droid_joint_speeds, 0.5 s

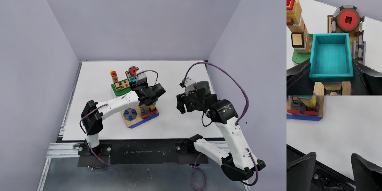R joints 26 53 76 -70 -3 -2, 175 -210 278, 61 34 -72, 49 -87 0, 56. L joints -59 106 95 -52 -79 -65, 333 49 248, 89 43 -17, 44 -90 4, 52. Camera -173 14 950, 51 -2 -86, -1 -100 1

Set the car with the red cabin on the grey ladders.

[0.00, 0.00, 0.00, 0.00, 0.00, 0.00, 0.38, 0.00, 0.05, 0.00, 0.00, 0.00, 0.00, 0.58]
